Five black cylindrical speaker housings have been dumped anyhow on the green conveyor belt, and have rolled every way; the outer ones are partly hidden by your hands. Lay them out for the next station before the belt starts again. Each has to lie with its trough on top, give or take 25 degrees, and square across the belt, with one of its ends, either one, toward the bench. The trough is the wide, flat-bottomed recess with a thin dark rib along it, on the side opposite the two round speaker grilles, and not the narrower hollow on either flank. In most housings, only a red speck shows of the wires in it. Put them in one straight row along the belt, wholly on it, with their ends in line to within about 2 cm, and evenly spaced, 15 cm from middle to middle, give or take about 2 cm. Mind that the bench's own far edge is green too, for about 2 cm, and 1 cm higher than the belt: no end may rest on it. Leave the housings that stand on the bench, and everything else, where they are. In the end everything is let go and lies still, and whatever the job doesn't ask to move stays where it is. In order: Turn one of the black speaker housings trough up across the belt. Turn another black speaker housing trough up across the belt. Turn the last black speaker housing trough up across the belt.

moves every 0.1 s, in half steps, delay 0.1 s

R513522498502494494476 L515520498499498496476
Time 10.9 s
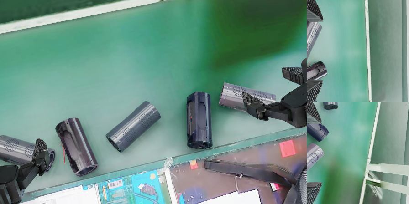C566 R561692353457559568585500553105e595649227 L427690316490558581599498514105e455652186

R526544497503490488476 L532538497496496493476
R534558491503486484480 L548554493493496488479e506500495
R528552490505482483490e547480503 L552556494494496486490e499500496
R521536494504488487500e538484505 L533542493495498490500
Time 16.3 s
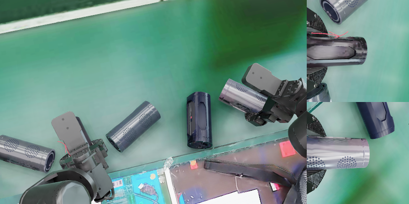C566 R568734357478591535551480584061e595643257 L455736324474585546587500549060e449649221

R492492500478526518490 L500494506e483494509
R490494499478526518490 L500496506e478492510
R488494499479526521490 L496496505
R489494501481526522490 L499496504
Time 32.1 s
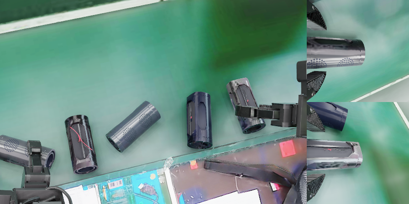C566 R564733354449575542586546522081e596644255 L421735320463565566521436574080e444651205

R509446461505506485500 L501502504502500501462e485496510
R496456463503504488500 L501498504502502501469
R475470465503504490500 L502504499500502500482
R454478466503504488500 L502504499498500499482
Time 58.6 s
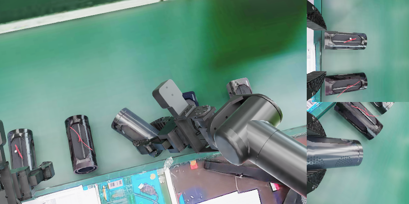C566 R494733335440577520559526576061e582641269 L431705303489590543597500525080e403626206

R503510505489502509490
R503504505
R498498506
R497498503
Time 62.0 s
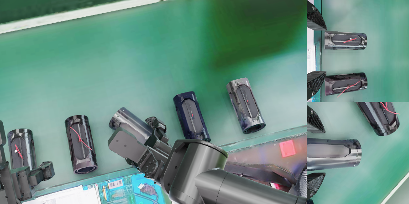C566 R492737338473572564557459571070e571646262 L431705303489590543597500525080e403626206

R506508495501498498481e503496509
R505494491498498499488e515494513
R505476491496498499488
R501474496487500509488
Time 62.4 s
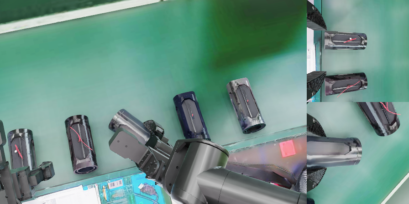C566 R493736337473573563557459571055e573645263 L431705303489590543597500525080e403626206

R497478503478500518490
R507486511477502520490
R509492511477502520490
R506498508475502520490
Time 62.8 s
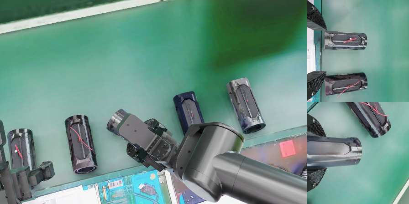C566 R491733335463578550560479577055e579643266 L431705303489590543597500525080e403626206

R508498509475502520490
R507498511475502520490
R510500509475502520490
R507498511475502520490
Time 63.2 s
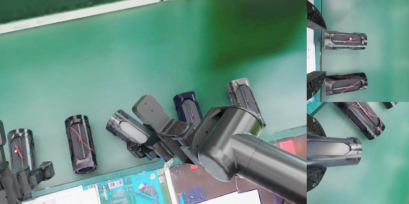C566 R491733335450580534562505579055e582641268 L431705303489590543597500525080e403626206

R508500509476502518490
R508502509475502520490
R508506509473502519490
R508512509479502515490
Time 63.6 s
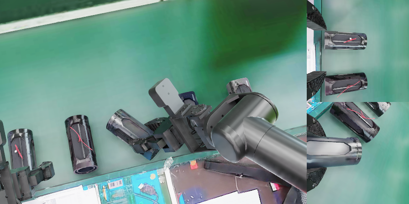C566 R491733334438576518559530575055e581639272 L431705303489590543597500525080e403626206

R502512509483502514490
R501510502489502509490
R503506503
hold
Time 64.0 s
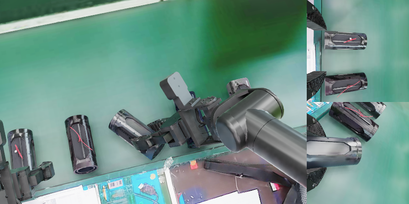C566 R492735335432573511557542571055e577638274 L431705303489590543597500525080e403626206

hold
hold
hold
R501502504506500495490
R504504507511500491490
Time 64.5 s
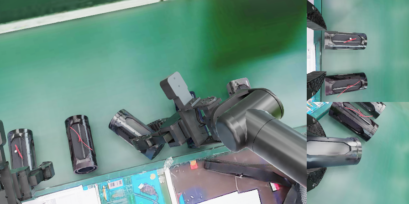C566 R492735336432573512557541571055e577638274 L431705303489590543597500525080e403626206

R505506504512500489506
R508510500512500489500
R506512495506500493514
R504512495
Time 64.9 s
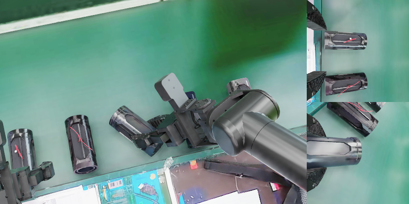C566 R492736338437575519560532573056e578639273 L431705303489590543597500525080e403626206

R506510495501498498524
R506508495499498498517
R506506495499500498511
R506506495
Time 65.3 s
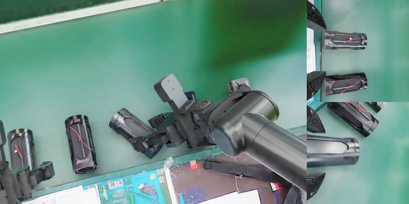C566 R492736338437575519560532574079e578639273 L431705303489590543597500525080e403626206

R502504492506500493521
R503506488512500489520
R502506486518498482516
R506510487523498478506
